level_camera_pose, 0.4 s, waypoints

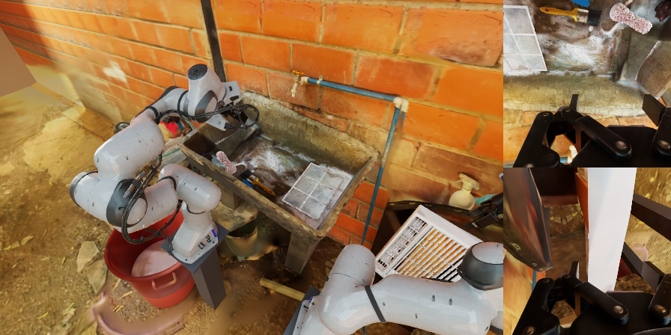R 798 886 535, -38 92 5, -67 -23 -70, 88. L -67 734 940, 30 86 40, -82 2 57, 88. Camera 1144, 0 74 67, 100 0 0
R699721384462592505433477430088 L483684485530586540418502557088

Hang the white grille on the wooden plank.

R699721383462592505433477429088 L483684485530586540418502557089
